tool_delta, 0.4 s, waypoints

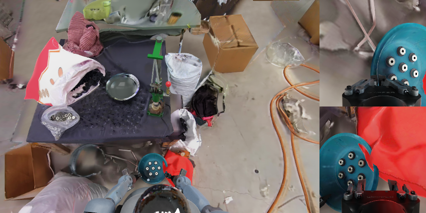R 87 1572 204, -32 91 28, 83 41 -37, 51. L -133 1622 217, 31 91 29, 81 -41 41, 4. Camera 1181, 1 88 48, 100 -1 0

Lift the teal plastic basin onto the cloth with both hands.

R500500509500500500499 L501501499500501500496
